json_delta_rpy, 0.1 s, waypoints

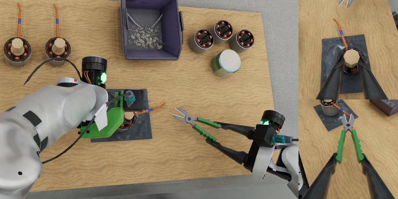R 216 -157 76, 46 73 -50, 85 -53 0, 35. L 259 18 75, -9 -78 -61, -99 11 0, 18. Camera 161 202 712, 18 -33 -93, -10 -94 32

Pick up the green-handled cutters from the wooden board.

{"right": {"position": {"x": 21.1, "y": 17.0, "z": 15.1}, "rotation": {"roll": -8.0, "pitch": 4.9, "yaw": 13.5}, "grip": 0.80}, "left": {"position": {"x": -0.3, "y": 0.5, "z": -0.1}, "rotation": {"roll": 0.3, "pitch": -0.1, "yaw": -0.1}, "grip": 0.16}}
